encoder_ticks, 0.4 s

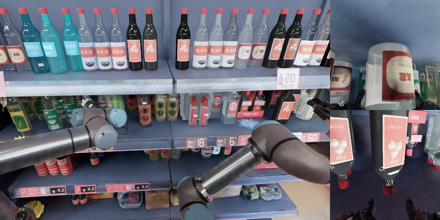R joints -7 -44 62 -161 37 -30, 275 -946 178, 84 38 37, -41 91 0, 54. L joints 28 -97 105 -80 -19 -109, 529 128 81, 79 54 -30, -56 83 0, 75. Camera -360 -105 538, 87 -17 -46, -19 -98 0
1974,1543,2757,216,2469,1702,54,2367,942,3245,1142,1829,812,75

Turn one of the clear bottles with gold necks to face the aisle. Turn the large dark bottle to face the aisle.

1974,1543,2757,216,2469,1702,54,2320,943,3214,1290,1810,687,88
